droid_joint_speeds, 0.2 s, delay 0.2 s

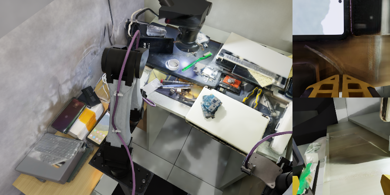R joints -33 54 47 -76 -4 -112, 127 -234 285, 14 0 -99, 97 -18 14, 93. L joints 18 123 22 26 -15 -70, 213 279 22, 16 32 -93, 99 -3 16, 0. Camera -118 2 868, 48 27 -83, 49 -87 0

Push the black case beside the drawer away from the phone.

[0.00, 0.00, 0.00, 0.00, 0.00, 0.00, 0.00, 0.07, -0.09, -0.11, -0.12, -0.07, 0.08, 1.00]
